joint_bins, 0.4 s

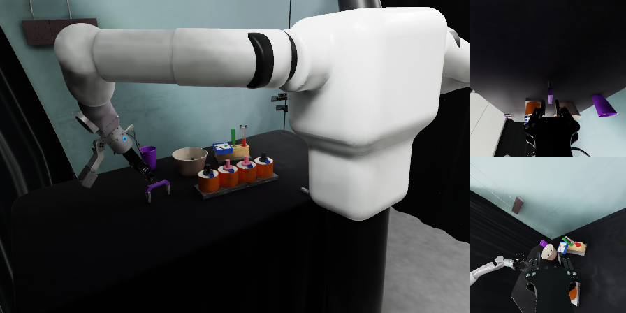R joints 12 75 -37 -114 113 -6 9, 483 -175 252, 77 62 -16, 34 -60 -72, 49. L joints -100 52 129 -67 127 0 53, 470 317 83, 13 -48 -87, 97 25 1, 28. Camera -438 532 525, 80 -46 -39, -50 -87 -1

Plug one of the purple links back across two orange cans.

128 128 128 128 128 128 128 178 131 126 128 129 127 129 126 102
